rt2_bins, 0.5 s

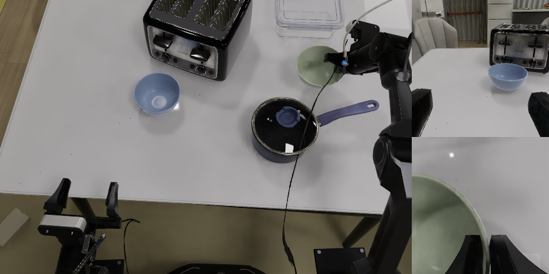R 555 -320 97, 39 10 -92, -10 -98 -15, 4. L 184 291 184, 100 -4 -8, -4 -100 -4, 82. Camera -13 32 903, 40 2 -91, 2 -100 -1

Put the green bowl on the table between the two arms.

0 107 170 162 129 128 124 255 150 124 151 111 170 127 19
